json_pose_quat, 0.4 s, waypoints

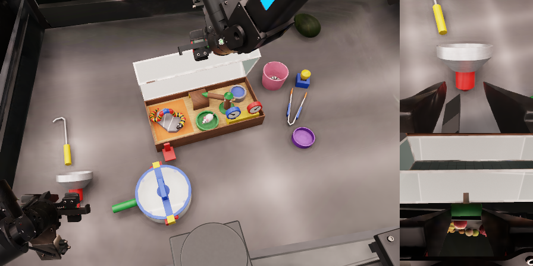R 508 -106 223, 67 5 -74, -5 100 2, 38. L 290 283 62, 55 -20 -81, -23 -97 9, 48. Camera 32 38 713, 47 -11 -88, -24 -97 0
{"right": {"position": [0.508, -0.106, 0.223], "rotation": [0.357, -0.022, 0.934, 0.017], "gripper": 0.038}, "left": {"position": [0.290, 0.283, 0.062], "rotation": [0.076, 0.947, -0.096, 0.296], "gripper": 0.048}}

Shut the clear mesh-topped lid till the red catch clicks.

{"right": {"position": [0.443, -0.108, 0.194], "rotation": [0.346, -0.022, 0.938, 0.016], "gripper": 0.000}, "left": {"rotation": [0.076, 0.947, -0.095, 0.296]}}
